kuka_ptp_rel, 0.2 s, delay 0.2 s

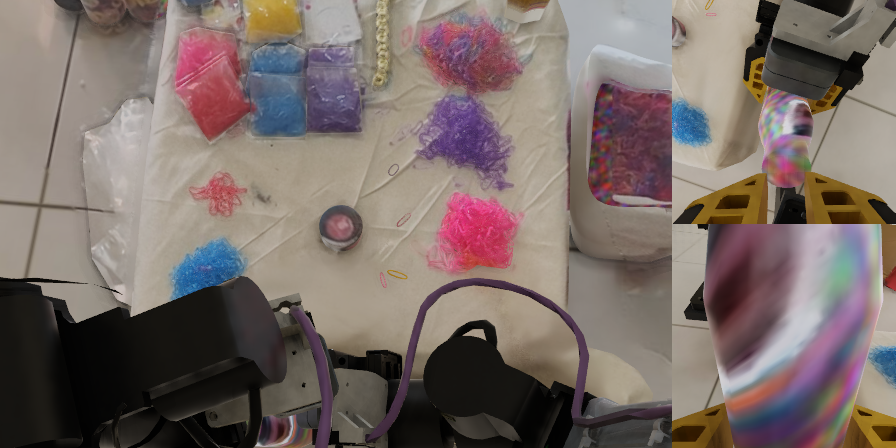R joints 66 100 18 61 -24 -13, 90 57 288, -2 95 -32, 100 5 7, 47. L joints -70 66 68 -73 0 0, 81 91 420, 10 -30 -95, -94 -35 1, 15. Camera 1 3 1080, 31 3 -95, 6 -100 -1

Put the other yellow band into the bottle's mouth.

R: GRIP(3.5)
L: PTP_REL {A1 5.30, A2 12.54, A3 11.63, A4 -0.99, A5 0.60, A6 6.35}
L: GRIP(20.4)
